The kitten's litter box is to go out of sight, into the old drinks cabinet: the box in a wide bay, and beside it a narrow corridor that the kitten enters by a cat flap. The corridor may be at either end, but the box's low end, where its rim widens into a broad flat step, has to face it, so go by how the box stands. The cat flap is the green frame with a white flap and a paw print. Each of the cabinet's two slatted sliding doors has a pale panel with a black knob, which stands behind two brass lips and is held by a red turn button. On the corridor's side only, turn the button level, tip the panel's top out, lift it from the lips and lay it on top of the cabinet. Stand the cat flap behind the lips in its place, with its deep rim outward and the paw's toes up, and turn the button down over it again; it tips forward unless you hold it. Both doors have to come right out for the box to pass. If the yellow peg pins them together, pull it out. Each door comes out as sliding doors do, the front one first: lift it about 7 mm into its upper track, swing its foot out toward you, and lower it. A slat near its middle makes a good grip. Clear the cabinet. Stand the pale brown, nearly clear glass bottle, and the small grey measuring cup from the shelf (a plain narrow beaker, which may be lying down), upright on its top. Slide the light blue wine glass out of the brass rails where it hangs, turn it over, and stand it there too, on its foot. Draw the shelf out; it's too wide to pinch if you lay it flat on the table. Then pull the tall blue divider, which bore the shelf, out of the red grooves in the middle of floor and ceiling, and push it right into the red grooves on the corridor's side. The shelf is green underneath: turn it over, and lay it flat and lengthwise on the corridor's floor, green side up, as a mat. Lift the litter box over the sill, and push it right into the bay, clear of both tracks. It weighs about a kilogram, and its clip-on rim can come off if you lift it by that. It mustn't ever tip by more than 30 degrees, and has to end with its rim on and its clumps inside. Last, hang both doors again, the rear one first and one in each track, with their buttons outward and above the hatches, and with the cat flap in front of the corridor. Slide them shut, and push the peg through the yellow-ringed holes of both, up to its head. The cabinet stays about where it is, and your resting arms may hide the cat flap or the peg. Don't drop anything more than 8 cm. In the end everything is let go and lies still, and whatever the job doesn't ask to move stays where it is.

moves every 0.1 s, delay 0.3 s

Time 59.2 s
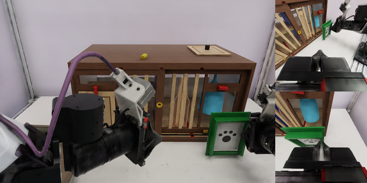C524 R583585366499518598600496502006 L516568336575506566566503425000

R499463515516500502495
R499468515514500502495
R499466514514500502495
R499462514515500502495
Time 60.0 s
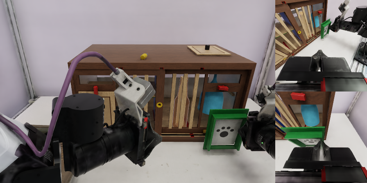C524 R583584369498511599600496502006 L516568336575506566566503425000

R499463512514500502495
R500471508511500502495
R499480504508500502495
R499488501505499501495
R500493500503500501495
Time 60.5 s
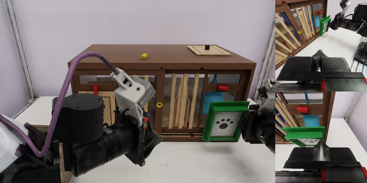C524 R583577372498502600600496502006 L516568336575506566566503425000

R500498500
hold
R500502500
R500503499
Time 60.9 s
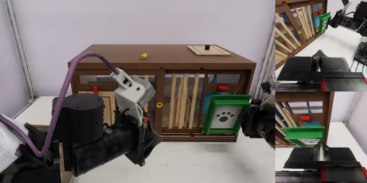C524 R583573373498496600600498502006 L516568336575506566566503425000

R500504499
R500504499
R500504499
R500504499
R500504499
R500504499
R500507504496500499495 L510500507500501499500
R500510509493500499495 L521499514500502498500
R500509513493500500495 L533500523
R500506515494500500495 L539498529500502498500
R500506514494500500495 L540495531
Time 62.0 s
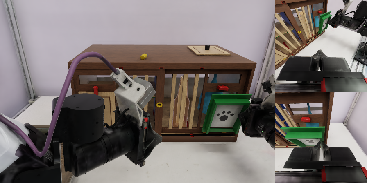C524 R583573373498496600600498502006 L517568336575507566566503425000

R500506512495500500495 L539496530501502498500
R500504512496500500495 L539498530
R500502512497500500495 L538501531500501500500
R500502509 L527500522
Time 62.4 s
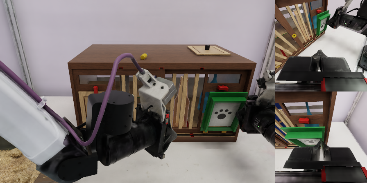C524 R583573377498500600600498502006 L528570344575508566566503425000

R500502507 L526501523
R500505504 L527505524
R500506504499500500495 L534509530
R500504504 L525512524498501504500
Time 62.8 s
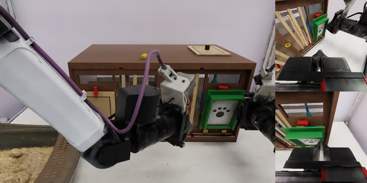C524 R582573380498501600600498502006 L539570352575506566566502425000

R500505503 L524513523498501504500
R500505503500500500495 L526510524498501504500
R500507502 L531508529
R500515500494500500495 L529510528499501503500
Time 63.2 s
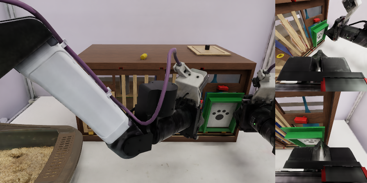C524 R582576380498504600600498502006 L548570359575506566566502425000

R501522499489500500495 L524511524499501503500
R500520501484500500495 L515510522499501503500
R500515503480500500495 L508508523499502503500
R500502507483500499495 L501507525499501503500
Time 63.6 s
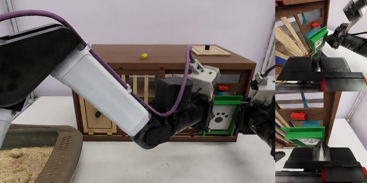C524 R582579380498507600600498502006 L557570366575505566566501425000

R500491509489500500495 L498506527
R500494506493500500495 L498506527
R500501502495500500495 L500507525499501502500
R501503500497500500521 L500508517
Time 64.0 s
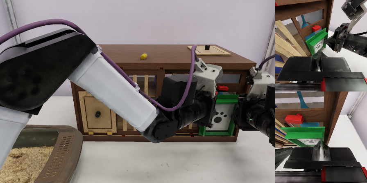C524 R582578383498517598600498502006 L560570372575505566566501425000

R501501500498500500521 L501509510499501503500
R500499501499500500519 L499509506499501503500
L500507506
L500506506
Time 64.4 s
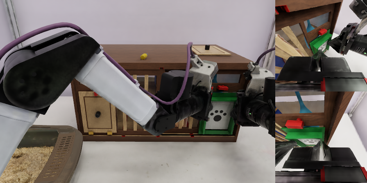C524 R582578384499522598600498502015 L560570378575504566566501425000

R501502499 L500506506
R501502499 L499506505
R501502499 L499506503
L498504503
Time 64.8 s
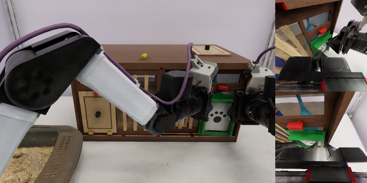C524 R582577384499521598600498502026 L560571379575505566566501425000

R500503490498500500500 L498502503
R500505481496500499500 L498501503
R501503469496500499500 L498500503
R501506459495500499500 L498500503
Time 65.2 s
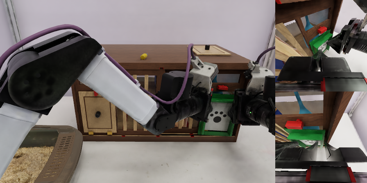C524 R583577384499523597600498502026 L561572379576506565565502424000

R500511460495500500500 L498500502
R498513467495499501500 L498500502
R496515480495500507500 L498500502
R494517487495500514500 L498500502
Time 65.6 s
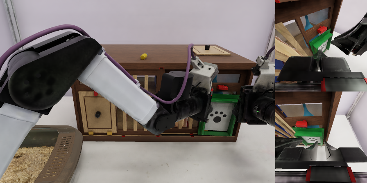C524 R583571377499519598600498501026 L561572379576507564564502423000

R492515491495501521500 L498500502
R490513492496501526500 L498500501
R490508492498501528500 L499500501
R491506492499502529500
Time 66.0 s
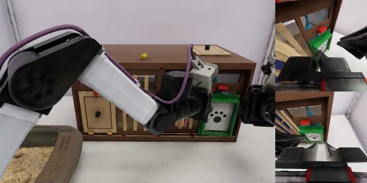C524 R582569372498517599600505501026 L561572379576507564564502423000

R491506492499502529500
R491503493500502530500
R491502494500502530500
R491501494501502530500
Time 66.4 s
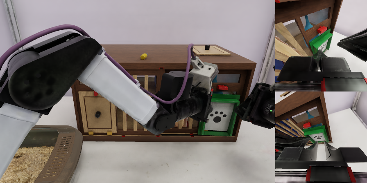C524 R581568371496515599596530499026 L561572379576507564564502423000

R491500495501502530500
R492499495502502530500
R493498495502502530500
R494497495502503529500
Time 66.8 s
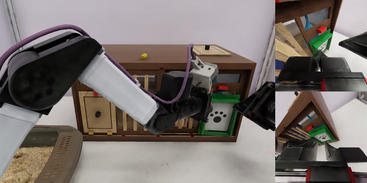C524 R579566370496513599584554497026 L561572379576507564564502423000

R494496495503503529500
R494496495503503529500
R494497495503503529500
R495498495502503529500
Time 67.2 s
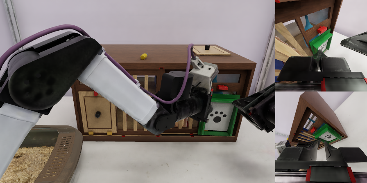C524 R577564369496509600565575496026 L561572379576507564564502423000

R494497495503504529500
R494497495503504529500
R494497495503504528500
R495496495503504528500
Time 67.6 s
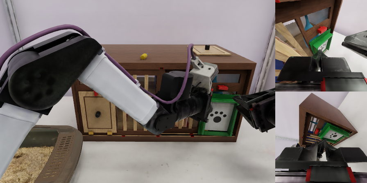C524 R576562368497504600543590498026 L561572379576507564564502423000

R495495501503503526505
R495497506503503523500
R497500507502502516500
R499505508500502510500
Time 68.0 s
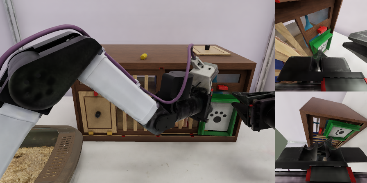C524 R573559367498500600518598500026 L561572379576507564564502423000

R500503507501502505500
R500498507502502502500
R499500509
R498500510
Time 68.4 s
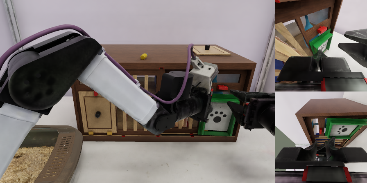C524 R572560369499501600502600499030 L561572379576507564564502423000

R498499510501500499500
R498498507
R498496504
R498497502
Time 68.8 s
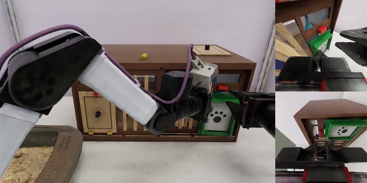C524 R572561372500502600501600498030 L561572379576507564564502423000

R498500501
R498500501
hold
hold
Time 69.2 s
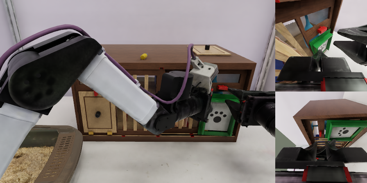C524 R572561373500501600501600499030 L561572379576507564564502423000

hold
hold
hold
hold
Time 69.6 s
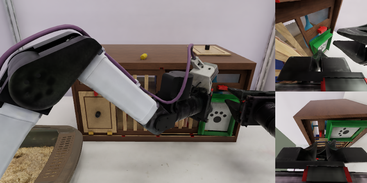C524 R572560373500500600501600500030 L561572379576507564564502423000

R501502500
R501502500
R501504488499501497500
R500506476498501495500
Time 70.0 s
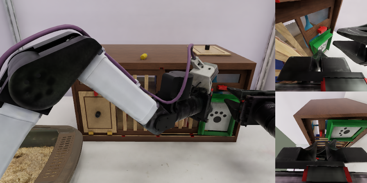C524 R571560373500500600502600500030 L561572379576507564564502423000

R501509476498500487500
R504516481496500480500
R507529493492500473500
R508539498489500470500
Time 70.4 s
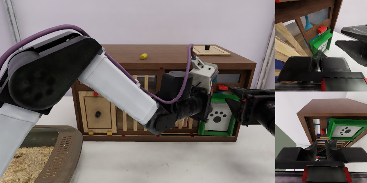C524 R571557370499496600504600504030 L561572379576507564564502423000

R509538497490500468500
R508534497491499468500
R507530495492498468500
R507528495493498468500
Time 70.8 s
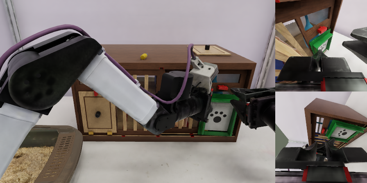C524 R572558368500496600526596503030 L561572379576507564564502423000

R508525495494498468500
R508524496494498469500
R509523496494498469500
R509522496494498469500
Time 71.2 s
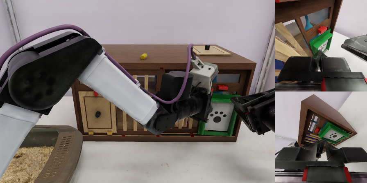C524 R575563367500501600553585499030 L561572379576507564564502423000

R509520496495498469500
R509519496495498469500
R509518496496498470500
R509518496496499470500
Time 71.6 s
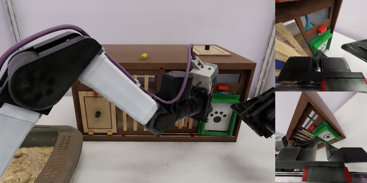C524 R577567367499505600575566497030 L561572379576507564564502424000

R510518496496499470500
R511520496495500469500
R509519496496500470500
R508517496497500471500
